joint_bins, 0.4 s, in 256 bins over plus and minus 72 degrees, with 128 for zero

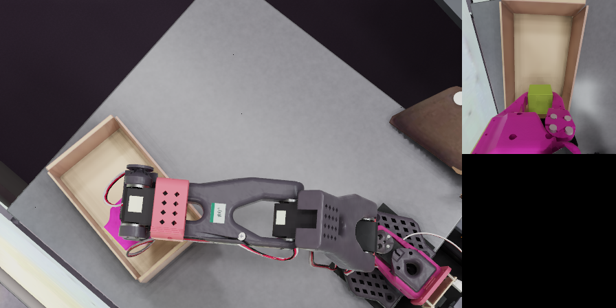R joints -37 32 -34 88 -128, 207 150 57, 7 5 -100, -7 -100 -5, 29. Camera 85 149 806, 13 -15 -98, -74 -67 0

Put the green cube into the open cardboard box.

127 133 133 119 127 0
